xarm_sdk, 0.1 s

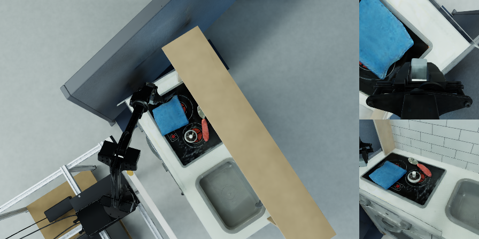R 263 255 60, 0 0 -100, -69 73 0, 25. Camera 241 18 1403, 5 9 -99, 86 -51 0
arm.set_servo_cartesian([263.5, 254.7, 60.4, 179.9, -0.1, -136.7])
arm.set_gripper_position(376)

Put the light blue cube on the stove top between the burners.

arm.set_servo_cartesian([265.8, 251.6, 61.6, 179.8, -0.1, -137.3])
arm.set_gripper_position(0)
